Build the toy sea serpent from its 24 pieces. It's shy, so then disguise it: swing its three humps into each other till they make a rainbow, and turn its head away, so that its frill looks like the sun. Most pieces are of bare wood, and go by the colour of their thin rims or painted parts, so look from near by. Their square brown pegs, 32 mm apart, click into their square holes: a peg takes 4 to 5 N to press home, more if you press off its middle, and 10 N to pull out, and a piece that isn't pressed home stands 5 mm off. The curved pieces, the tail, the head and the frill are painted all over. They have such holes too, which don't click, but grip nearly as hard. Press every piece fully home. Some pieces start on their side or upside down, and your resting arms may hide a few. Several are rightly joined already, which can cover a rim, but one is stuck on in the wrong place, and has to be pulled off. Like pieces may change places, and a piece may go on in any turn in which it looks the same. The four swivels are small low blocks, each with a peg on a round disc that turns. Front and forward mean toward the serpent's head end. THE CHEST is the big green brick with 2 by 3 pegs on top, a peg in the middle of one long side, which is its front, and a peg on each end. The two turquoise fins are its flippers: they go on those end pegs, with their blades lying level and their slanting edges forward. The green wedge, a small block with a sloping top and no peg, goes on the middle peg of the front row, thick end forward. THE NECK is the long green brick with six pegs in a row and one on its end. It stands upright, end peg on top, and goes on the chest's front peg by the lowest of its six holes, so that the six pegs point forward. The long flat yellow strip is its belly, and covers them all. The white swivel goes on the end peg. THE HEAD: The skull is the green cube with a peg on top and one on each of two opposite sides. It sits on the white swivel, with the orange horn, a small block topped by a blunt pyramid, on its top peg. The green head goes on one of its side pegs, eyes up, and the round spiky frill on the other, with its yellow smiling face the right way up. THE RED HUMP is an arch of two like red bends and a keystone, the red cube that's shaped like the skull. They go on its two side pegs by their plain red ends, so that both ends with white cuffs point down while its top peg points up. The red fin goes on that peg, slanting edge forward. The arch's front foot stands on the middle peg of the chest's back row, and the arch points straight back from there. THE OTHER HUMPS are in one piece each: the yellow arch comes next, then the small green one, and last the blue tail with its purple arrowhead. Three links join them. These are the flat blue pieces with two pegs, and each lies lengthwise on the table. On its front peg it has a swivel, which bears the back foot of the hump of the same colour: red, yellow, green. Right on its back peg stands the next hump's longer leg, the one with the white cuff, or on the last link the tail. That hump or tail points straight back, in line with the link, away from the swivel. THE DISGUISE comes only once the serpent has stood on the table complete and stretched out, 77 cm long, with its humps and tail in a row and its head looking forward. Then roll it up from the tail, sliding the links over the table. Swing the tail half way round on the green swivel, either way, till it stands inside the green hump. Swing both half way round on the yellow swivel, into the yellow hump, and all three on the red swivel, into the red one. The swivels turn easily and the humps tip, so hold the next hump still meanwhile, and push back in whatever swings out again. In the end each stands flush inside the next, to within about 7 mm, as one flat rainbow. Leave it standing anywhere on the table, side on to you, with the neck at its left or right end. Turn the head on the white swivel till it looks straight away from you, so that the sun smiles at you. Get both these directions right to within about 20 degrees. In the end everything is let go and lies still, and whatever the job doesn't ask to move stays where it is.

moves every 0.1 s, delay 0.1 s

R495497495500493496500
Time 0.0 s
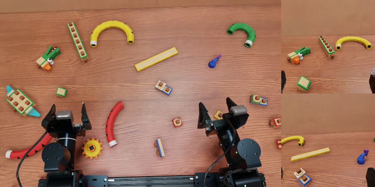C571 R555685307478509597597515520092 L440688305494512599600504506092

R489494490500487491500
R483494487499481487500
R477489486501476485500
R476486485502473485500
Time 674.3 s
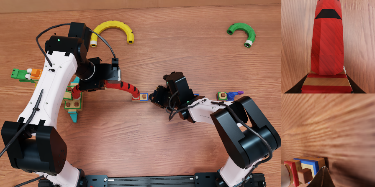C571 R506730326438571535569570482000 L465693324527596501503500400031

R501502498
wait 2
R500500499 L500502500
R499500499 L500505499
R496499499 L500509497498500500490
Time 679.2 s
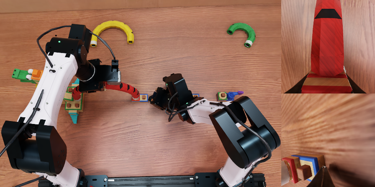C571 R505730324438571533569569481000 L465695323525597501504500400031

R498497503 L502502501
R498497503 L502501501
R498497503 L502501501
R499498502 L502501501
R499497502 L502501501
R499498502 L502501501
R499498502 L497488498504500499490
R499498502 L493475495508499500490
R499498502 L493475495508499500490
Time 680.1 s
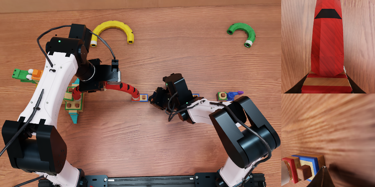C571 R505730324438571533569569481000 L465694323525597500504500400031

R499498502 L494477496508499500490
L493481499507499501490
R501501499 L493485499506499501490
R501501499 L492490500504499501490
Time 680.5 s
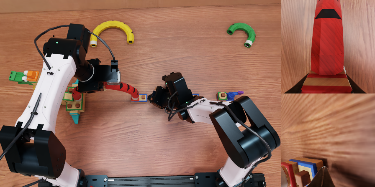C571 R505730325438570534569570481000 L465692322526596502504501400031

R501502499 L492494500503499502490
R501501499 L492496500502499502490
R501501499 L491499500501499502490
R501501499 L491499500
R501501499 L491500500
R501501499 L491500500
R501501499 L491501500
R501501499 L491502501500499502490
R501501499 L491503500
R501501499 L491504501499499502490
R501501499 L491504502
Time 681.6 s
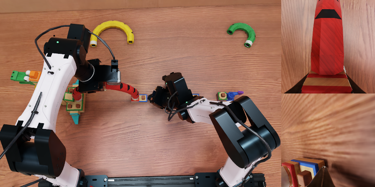C571 R505730325438570534569570481000 L465693322526596501503500400031

R501501498 L491504502499499502490
R501501498 L491502502
R500501498 L491501502
R500501498 L491501502
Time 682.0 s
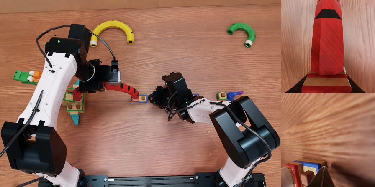C571 R505730325438571534569570481000 L465694322526596500503499400031

R500501498 L491501501
R501501498 L491501501
R501501498 L491501501
R501501498 L491501501
R500501498 L491501502
R500501498 L492501501
R501501498 L493501501
R500501498 L493501501
R500501498 L493501501
R501501498 L493501501
R500501498 L493501501
R500501498 L493501501
R501501498 L493501501
R501501498 L493501501
R501501498 L494501501
R501501498 L495501500
R501501498 L496501500
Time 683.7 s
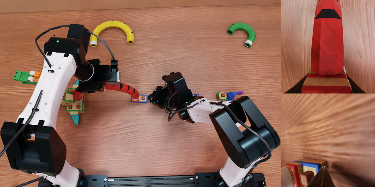C571 R505730325438570534569570481000 L465694322527596500503499400031

R501502498 L496501500
R501502498 L495501500
R501502498 L496501500
R501501498 L496500500
R501502498 L496501500
R501502498 L496501500
R501502498 L496501500
R501502498 L496501500
R501502498 L496501500
R500501499 L498502499501500501490
R500500500 L500502497
R498499499500499501500 L499506495499500501490
R496498499 L499509493498500501490
R495497498500498502500 L498512492496500501490
R493495498500498502500 L498516491495500502490
R491494498500497503500 L497519490493500502490
R490493498501497503500 L497522489492500503490
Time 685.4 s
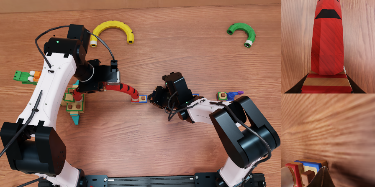C571 R505729325438570534569570482000 L465694322527596500503499400031

R488491498501496504500 L496525488491500503490
R486490497501495504500 L496528486489499503490
R487490497501496504500 L495531485488499504490
R487490498501496504500 L496533484487500504490
R487490498501496504500 L498531489486500504490
R487490498501496504500 L502529493485500504490
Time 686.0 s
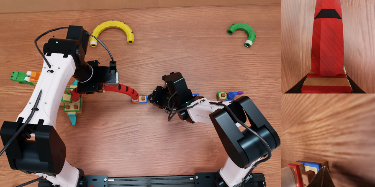C571 R505729325438570534569570482000 L464695322526596499503498400031

R487490498501496504500 L505529490488500505490
R487490498501496504500 L507530484491500506490
R487490498501496504500 L503530478493500505490
R488491498501496504500 L500529476494499504490
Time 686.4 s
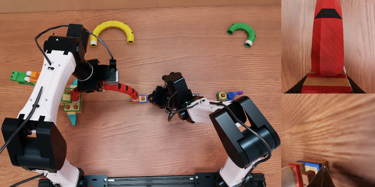C571 R505729325438570534569570482000 L463695322526597499504498400031

R488491498501496504500 L496528480491499502490
R488491498501496504500 L493527484488499500490
R488491498501496504500 L495527489486500500490
R489491498501496504500 L496527493484500501490
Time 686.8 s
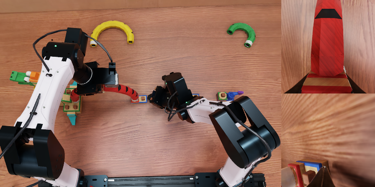C571 R504729325437569534568571483000 L463695322528596501504500400031

R491492498500497503500 L499528491486500504490
R492493499500497503500 L502528487489500505490
R495495499500498502500 L503522488492500505490
R497497500500499501500 L503517489494500504490
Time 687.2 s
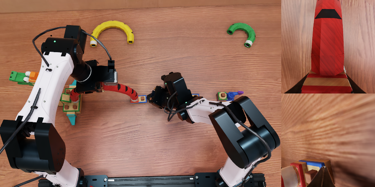C571 R504729325436569534568571483000 L463695322528596498503497400031

R498498500 L502513491495499503490
R500499500500500500500 L503511492496499503490
R501500500 L504508493497499502490
R502501500499501499500 L504505494499499502490
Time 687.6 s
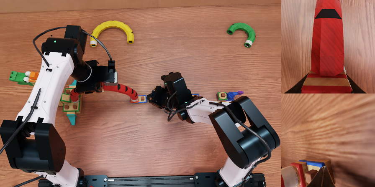C571 R503729325436569534568571483000 L463695322528596498503497400031

R503502500 L505503495
R504502501 L506500496500499501490
R505503501 L506498497501499500490
R505503501 L506499497
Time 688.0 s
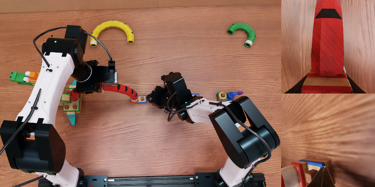C571 R503729325436569534568571483000 L463695322527596498503498400031

R505503502 L507499497
R507504503500503497500 L508499496
R507504503500503497500 L508499496
R507504503500503497500 L507499496
R507504503500503497500 L507499497
R507504503500503497500 L507499496
R507504503500503497500 L508499496
R507504503500503497500 L508499496
R507503503500503497500 L508499496
R506503503500502498500 L507499496
R506503502 L507499496
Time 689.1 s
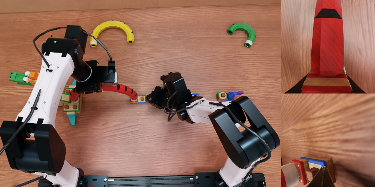C571 R503728325435569533567572483000 L463695322526596499503498400031

R506503502 L506499497
R506503502500502498500 L506499497
R506503502500502498500 L506499497
R506503502500502498500 L506499497
R506503502 L506499497
R506503502 L506499497
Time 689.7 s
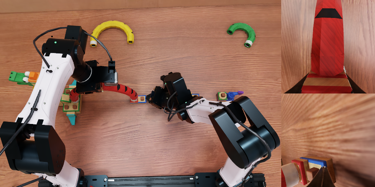C571 R503728325435569533567572483000 L463695322526597500504499400031

R506503502 L505500497
R505503502 L505499497
R505502502 L506499497
R504502501 L506499498
R504502501 L506499498
R504502501 L506499498
R504502501 L506499498
R503502501 L506499498
R504502501 L505499498
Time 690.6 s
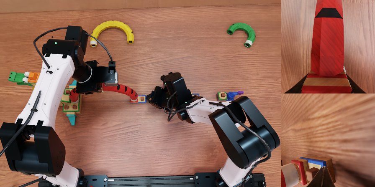C571 R503729325435569533568572483000 L462695322525597500505499400031

R503502501 L505500498
R503502501 L505500498
R503502501 L505500498
R503502501 L505500498
R501501500 L503500499500500499490
R500500500500500500500 L500500500
L500500500500500500532
L500500500500500500532
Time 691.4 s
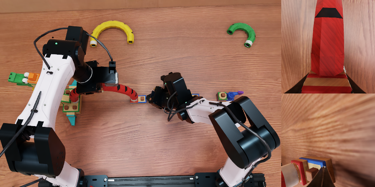C571 R503729325435569533568572483000 L463695322524597500505499400033

L500500501500500500525
L498499502
L498499502
L498499502
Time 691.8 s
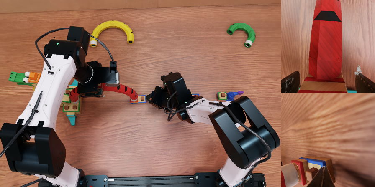C571 R503729325435569533568572483000 L463695321524597500506498400061

R510483502501500501500 L494478506503502499500
R520465504503500501500 L490456511506502499500
R533452517507503498540 L487436519511498498500
R539445528511503496540 L484430524514494498500
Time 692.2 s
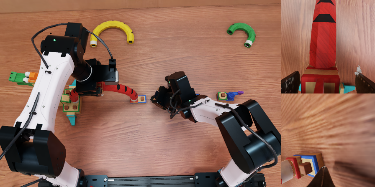C571 R509726324440573532570568477008 L463688322524597501506499400061

R535456531512503494539 L485446523512491497493
R528465531512502494515 L489463523510490497493
R524473526510501494507 L491476521506488496500
R525475525509502494500 L492479520505487496500
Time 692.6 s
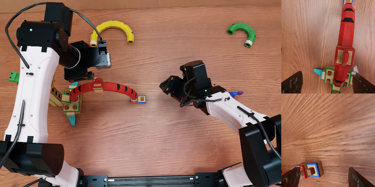C571 R522717330448577538574562475053 L460670327525596516514512402055

R529475528510503493500 L492482523504485495500
R532474530510503492500 L492485524504484494500
R535476531510504490500 L491487526503483494500
R523479524509502494500 L492491521502487495500
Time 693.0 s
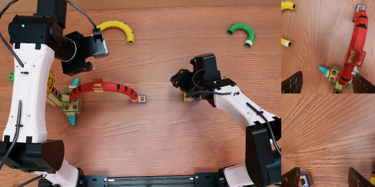C571 R533714336458580542579555472053 L459665332525594523528516405055

R524484524508502493500 L492494523502487495500
R528489524505503492500 L492496525501486495500
R536491529505504490500 L491496528501484494500
R525495523504503493500 L492497522501488495500
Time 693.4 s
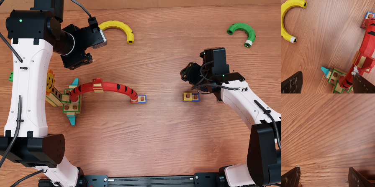C571 R544711343470582548582548470053 L458663338525593528543515411055

R526497521504502492500 L491499522500487495500
R529496523504503491500 L490501524499486495500
R537493529505505490500 L490503528498484495500
R527493523504503492500 L490504522498487496500
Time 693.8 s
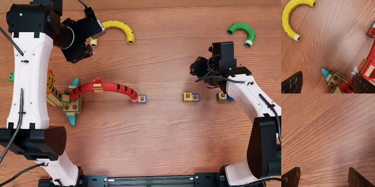C571 R552711347479584550585541467053 L457663343525592530553513416055

R527494522504503492500 L490505521499486496500
R530495523504503491500 L488505522500485497500
R538494528504505490500 L487506527501483497500
R528495521503504492500 L487506522500487498500
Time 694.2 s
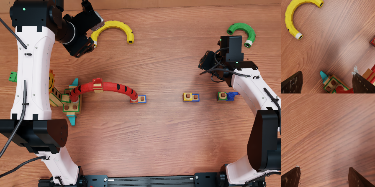C571 R563710354491584553587533463053 L456665349525592531565508425055

R528495522504504492500 L486512520499486498500
R531496523504504491500 L486517521499485498500
R539496528504505489500 L485523522498482498500
R529495523504503492500 L486525514495486499500
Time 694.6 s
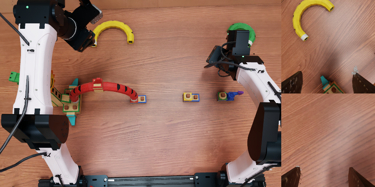C571 R572710358501584554587526459053 L456667354523591535573508432055

R529495523505503491500 L485524516496486499500
R532495526505504491500 L485522520498485499500
R540497529505506489500 L484523523499483499500
R530498523504504492500 L485521517498486499500
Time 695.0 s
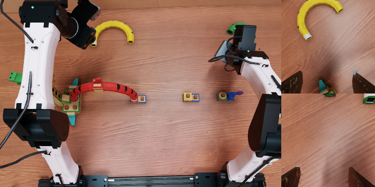C571 R583710364514582556587517454053 L454672360520590539583505445055

R530499522504504491500 L485524517498486499500
R533499525505504490500 L485525520499484499500
R540500529505506489500 L484529522499482499500
R531501520503504492500 L486526515497486500500
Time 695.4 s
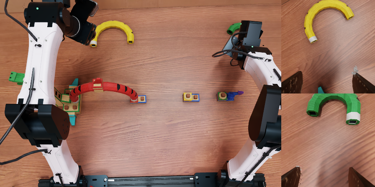C571 R591710369523579557586511450053 L453675364517589543589505455055

R530504520503504492500 L486530515497486499500
R532506524504504491500 L487533520499485499500
R538509528505505490500 L487539522499483499500
R532517522503504492500 L486548521497482499500
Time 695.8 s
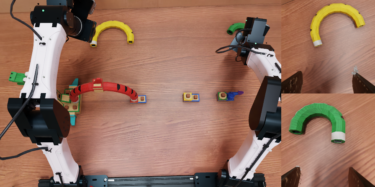C571 R601712375533575558584504446053 L451681370513587547595503468055

R523521518502502495500 L485552520497482499500
R516522517502501497500 L485553519497482499500
R510514515 L488540512497487500500
R507504510 L489540511497488500500
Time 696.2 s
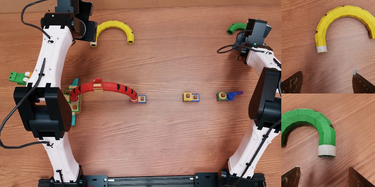C571 R608721379539573556582499443053 L449696377507587548599499486055

R505496509503500499500 L490541513499489501500
R504492509504500499500 L490545513499489501500
R504492508504500500500 L490546508496491501500
R503492508504499500500 L490541506496493501500
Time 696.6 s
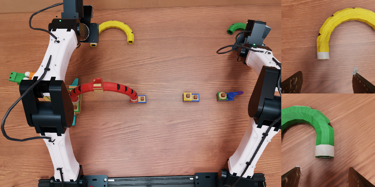C571 R609721379540573556582498443053 L448703381504586551600498495055

R503492508504499500500 L491533506498495502500
R503492508504499500500 L492529505498497502500
R503492508504499500500 L492527503497498502500
R503493508504499500500 L493525503497499502500
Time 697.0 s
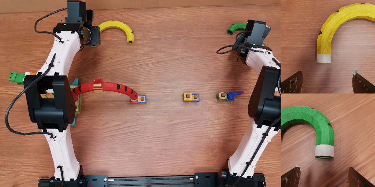C571 R609721379540573556582498443053 L448710382502586551600498499055

R502494507504499500500 L493524503498499502500
R501494507504499501500 L492523503498499502500
R501495506 L492521501497499502500
R501496505 L492516501498499502500
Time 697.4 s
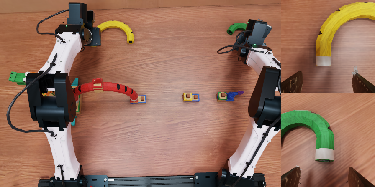C571 R609720379541572557582499443053 L448713383502586551600497500055

R500496505 L493510502
R500496505 L493509502
R499496506 L492509502
R499496506 L492509502
R500496505 L493509502
R500496506 L492509502
R500496506 L492509502
R499496506 L492509502
R500496506 L492509502
R499496505 L492509502
R499496506 L493508502
